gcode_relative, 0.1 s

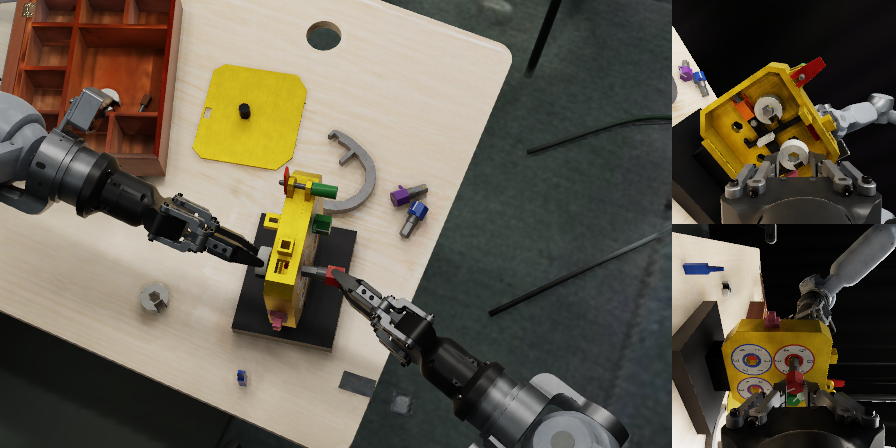R 390 151 135, 29 96 -1, -1 2 100, 19. L 376 243 140, 3 -97 -22, -48 -21 85, 34. Camera 108 33 1015, 35 15 -92, 40 -92 0

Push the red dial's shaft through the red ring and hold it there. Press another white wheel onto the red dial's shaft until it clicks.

T1 G91 G1 X-0.2 Y2.0 Z0.1 A0.0 B0.0 C0.0 S0.0
T2 G91 G1 X0.0 Y0.0 Z0.0 A0.0 B0.0 C0.0 S0.0
